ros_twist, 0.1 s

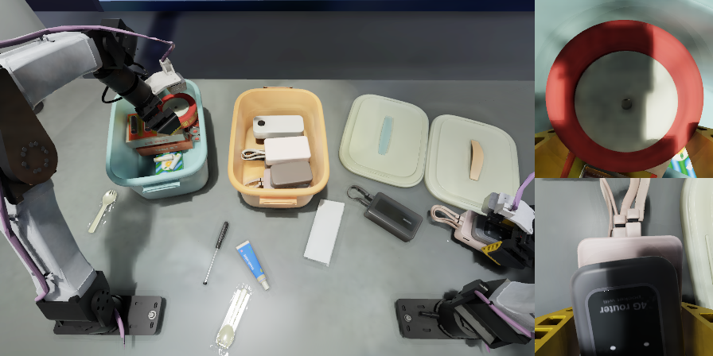R 162 -471 48, 19 27 -94, 83 -55 0, 72. L 458 292 102, 21 -26 -94, -79 -62 -1, 94. Camera -8 23 608, 49 1 -87, 1 -100 0

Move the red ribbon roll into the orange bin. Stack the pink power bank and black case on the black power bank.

right_twist: {linear: {x: -0.003, y: 0.006, z: -0.004}, angular: {x: 0.00, y: 0.00, z: 0.00}}
right_gripper: {position: 0.032}
left_twist: {linear: {x: 0.000, y: 0.000, z: 0.000}, angular: {x: 0.00, y: 0.00, z: 0.00}}
left_gripper: {position: 0.094}
